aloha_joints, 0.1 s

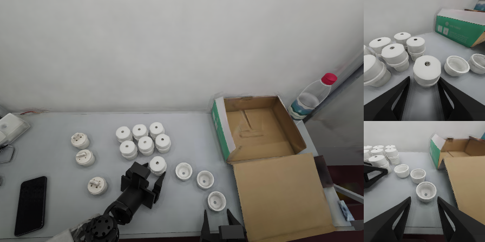R joints 37 -37 23 120 -27 -2 -35, 334 -212 36, 90 0 -43, 0 -100 1, 58. L joints 1 29 -52 -103 28 14 -23, 460 -39 21, 79 -45 -42, -49 -87 0, 60. Camera 291 -103 565, 54 -4 -84, -3 -100 3
[0.019, 0.508, -0.900, -1.799, 0.491, 0.241, -0.398, 0.66, 0.651, -0.650, 0.396, 2.102, -0.480, -0.033, -0.609, 0.64]

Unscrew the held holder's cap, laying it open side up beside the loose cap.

[0.024, 0.501, -0.903, -1.788, 0.486, 0.229, -0.392, 0.68, 0.667, -0.660, 0.390, 2.135, -0.477, -0.047, -0.624, 0.66]
